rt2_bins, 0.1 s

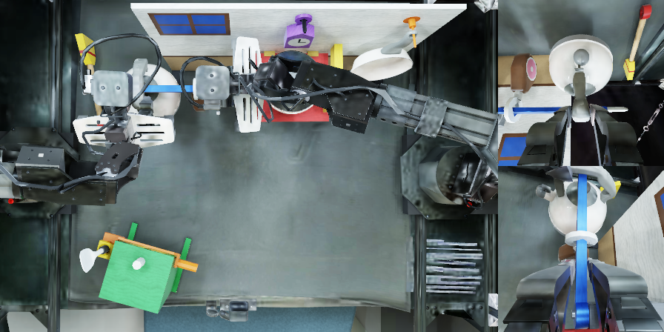R 157 53 197, 12 67 -73, 98 3 19, 13. L 132 188 210, 69 3 -73, -1 100 3, 24. Camera 1 2 868, 2 -2 -100, 1 -100 2

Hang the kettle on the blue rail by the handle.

0 128 128 128 128 128 128 255 128 125 128 128 128 128 255
